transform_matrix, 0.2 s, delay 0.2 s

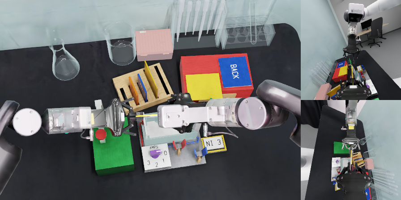R 443 -19 258, 31 65 -69, 91 0 42, 21. L 450 49 228, 13 -95 -28, -94 -2 -35, 4. Camera 96 35 1084, 42 -2 -91, -4 -100 0
right matrix: -0.274 0.909 0.313 0.443 0.757 0.003 0.654 -0.019 0.593 0.416 -0.689 0.258; gripper: 0.021
left matrix: -0.324 -0.937 0.129 0.450 -0.307 -0.025 -0.951 0.049 0.895 -0.348 -0.280 0.228; gripper: 0.004

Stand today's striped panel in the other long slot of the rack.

right matrix: -0.271 0.912 0.308 0.443 0.782 0.023 0.622 -0.015 0.560 0.410 -0.720 0.258; gripper: 0.022
left matrix: -0.373 -0.917 0.139 0.453 -0.324 -0.011 -0.946 0.045 0.869 -0.398 -0.293 0.227; gripper: 0.000
